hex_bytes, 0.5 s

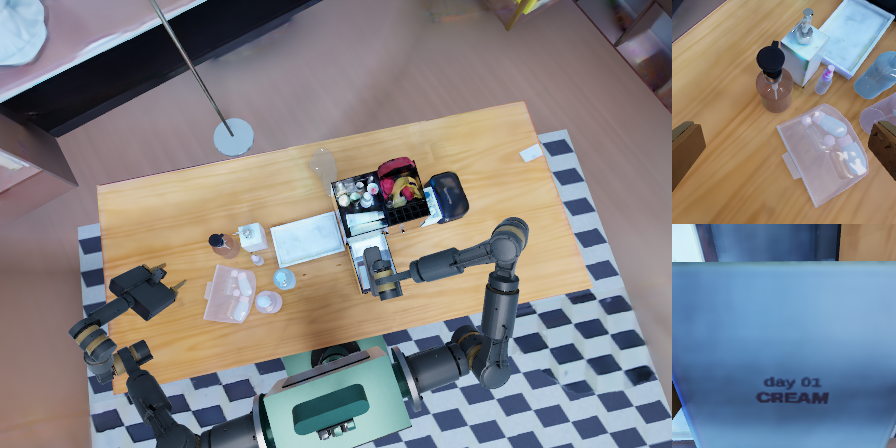R 116 1273 108, 0 100 0, 22 0 -97, 70. L -484 1134 98, 39 77 51, 80 0 -60, 72. Camera 1475, 0 98 22, 100 0 0

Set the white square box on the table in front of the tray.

4F58B15F47EB80F802180800800800800800800000
